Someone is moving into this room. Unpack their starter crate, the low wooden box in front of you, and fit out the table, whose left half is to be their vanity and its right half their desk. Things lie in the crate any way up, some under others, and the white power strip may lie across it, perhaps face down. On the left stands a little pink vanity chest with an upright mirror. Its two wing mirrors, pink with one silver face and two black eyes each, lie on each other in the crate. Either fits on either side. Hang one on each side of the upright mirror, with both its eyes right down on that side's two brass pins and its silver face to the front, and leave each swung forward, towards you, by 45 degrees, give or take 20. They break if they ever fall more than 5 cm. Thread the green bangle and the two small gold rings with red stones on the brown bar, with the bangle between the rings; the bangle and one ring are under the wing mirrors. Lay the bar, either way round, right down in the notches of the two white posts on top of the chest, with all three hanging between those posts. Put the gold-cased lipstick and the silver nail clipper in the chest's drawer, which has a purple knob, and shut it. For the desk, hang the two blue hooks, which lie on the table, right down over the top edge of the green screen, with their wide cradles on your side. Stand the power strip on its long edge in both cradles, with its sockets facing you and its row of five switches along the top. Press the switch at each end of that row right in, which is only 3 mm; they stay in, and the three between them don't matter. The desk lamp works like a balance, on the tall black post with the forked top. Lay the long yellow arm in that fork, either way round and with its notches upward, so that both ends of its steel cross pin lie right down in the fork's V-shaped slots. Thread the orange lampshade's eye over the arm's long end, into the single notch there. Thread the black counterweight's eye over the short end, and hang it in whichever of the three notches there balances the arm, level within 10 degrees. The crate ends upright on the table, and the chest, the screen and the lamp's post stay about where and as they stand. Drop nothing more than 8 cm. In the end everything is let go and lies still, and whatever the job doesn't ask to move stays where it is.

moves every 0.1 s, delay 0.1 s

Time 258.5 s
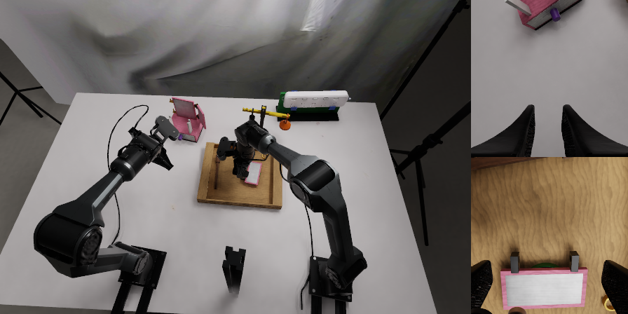C559 R510717370495600506523495597092 L437683366485584552572545447022

L488493485506483482500
L489493485506483483500
L489493484506483483500
L489493484506483483500
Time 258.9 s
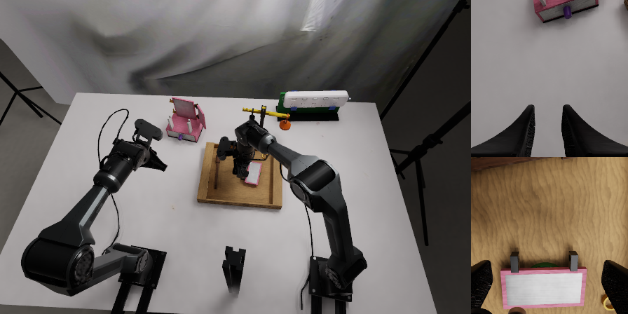C559 R509717370494600506523495597092 L432681360491584554588532465022

L489493485507483483500
L493495491505489489500
L495496492505490490500
L495496493504490490500
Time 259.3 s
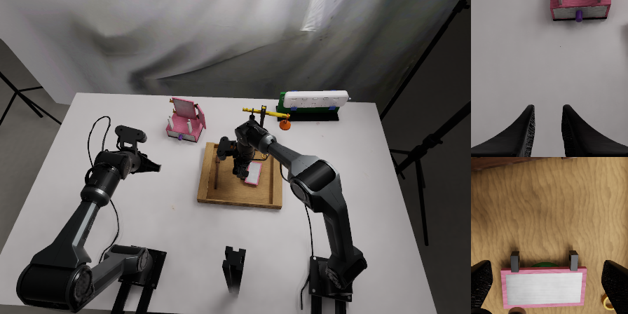C559 R510717370494600506523495597092 L428679355494582557597519483022

L494496492504490490500
L496497496503493493500
L497498496503494494500
L497497496503494494500
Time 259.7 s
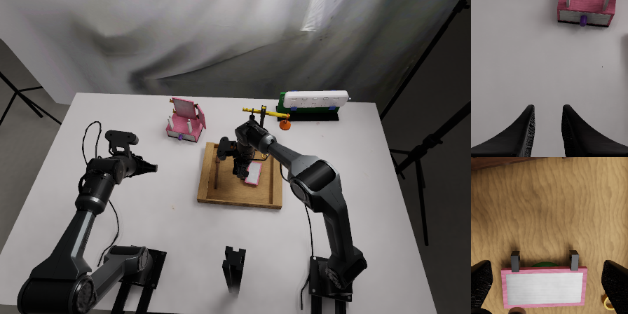C559 R510717370494600506523495597092 L427679352496581559599510493022

L496497496504493494500
L496497496504493493500
L497497496504493493500
L498497498502496496500
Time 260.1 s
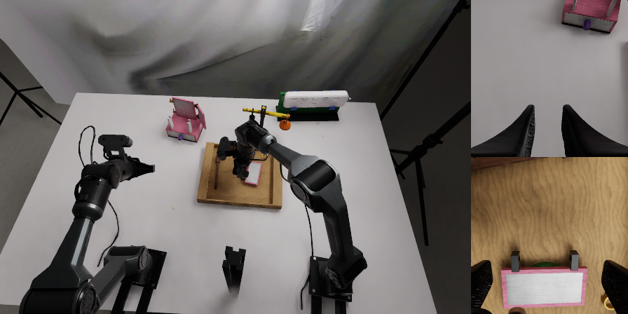C559 R510717370494600506523495597092 L425678350497579561600503501022

L499498501502498498500
L500498502
L500499502
L500498502
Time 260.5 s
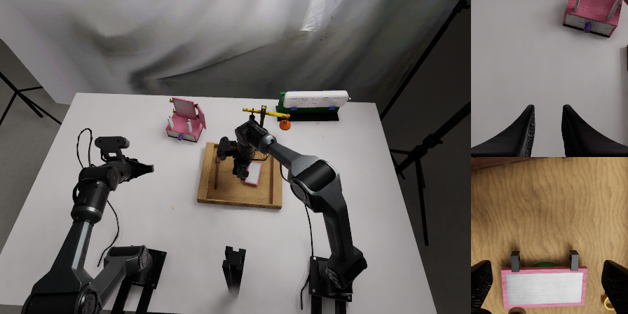C559 R510717370494600506523495597092 L425678349497578562600500504022

L500499503
L500499502
L500499502
hold
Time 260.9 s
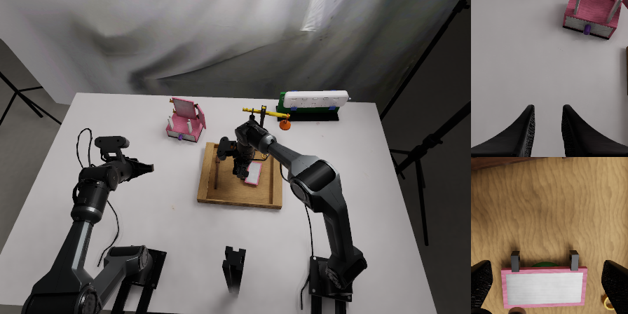C559 R510717370494600506523495597092 L425677350497578563600500504022

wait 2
R501510500498500498500
R502517500497500497500
R503522500496500497500
R503523500496500497500
R503519501497500498500
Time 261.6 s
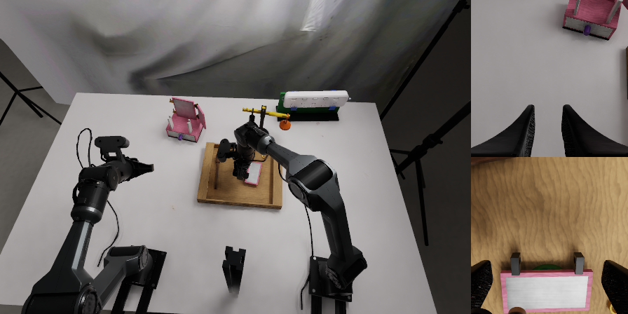C559 R510720369496600503523497597092 L425677350497578563600500504022

R501515502
R500513503
R500513503
R499514503
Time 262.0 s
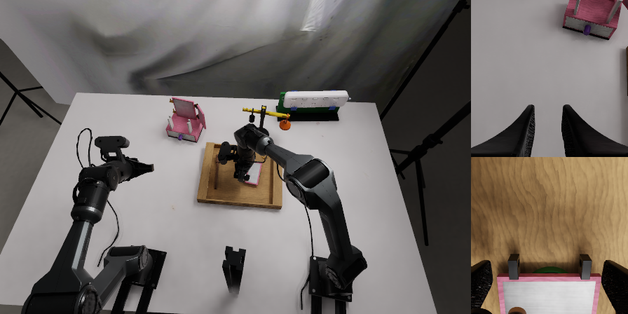C559 R511724369498600501523499597092 L425677350497578563600500504022

R499515503
R500514502
R500512501
R500509501
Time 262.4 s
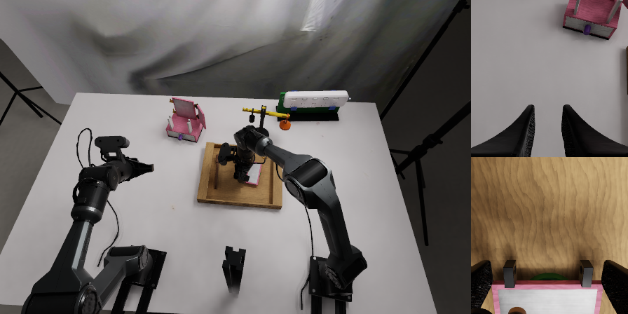C559 R511726369498600501523499597092 L425677350497578563600500504022

R500508501
R500507501
R500507501
R500506501
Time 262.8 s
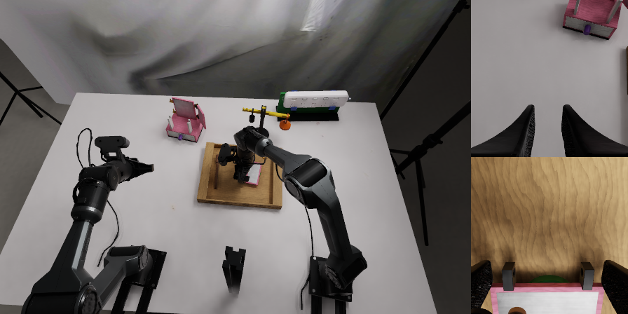C559 R511727369498600501523499597092 L425677350497578563600500504022

R500504501
hold
hold
hold
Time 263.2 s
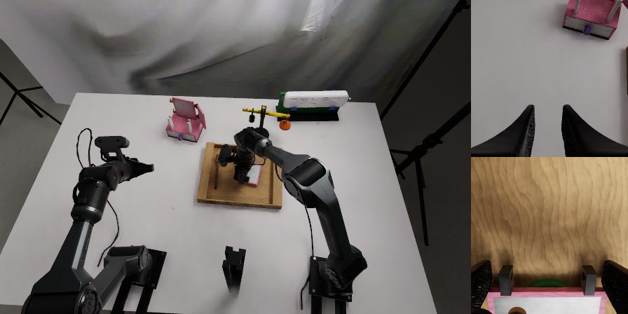C559 R511729369498600501523500597092 L425677350497578563600500504022

R500499500500500500460
R500499500500500500460
R500499501500500500460
R500499500500500500460
